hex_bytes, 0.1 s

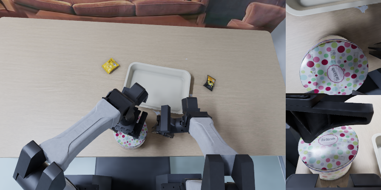R 65 790 188, -85 52 5, 7 2 100, 12. L -52 733 159, 9 100 3, 93 -7 -36, 72. Camera 838, 2 91 41, 100 -2 0

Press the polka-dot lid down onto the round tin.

800800800800800800D3B7EB7FE86D8237DA7DD000
